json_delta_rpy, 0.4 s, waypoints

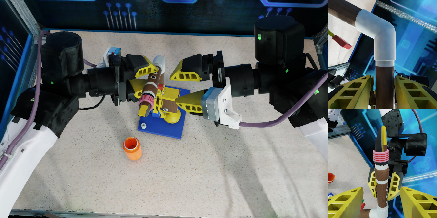R 275 12 406, -4 97 -26, 47 25 85, 48. L 331 68 359, 32 -91 -25, 45 -9 89, 29. Camera 34 34 826, 43 1 -90, 4 -100 1

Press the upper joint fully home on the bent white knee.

{"right": {"rotation": {"roll": 0.0, "pitch": -0.1, "yaw": 0.0}}, "left": {"position": {"x": 0.2, "y": -0.3, "z": -0.4}, "rotation": {"roll": -0.1, "pitch": -0.1, "yaw": 0.0}, "grip": 0.54}}
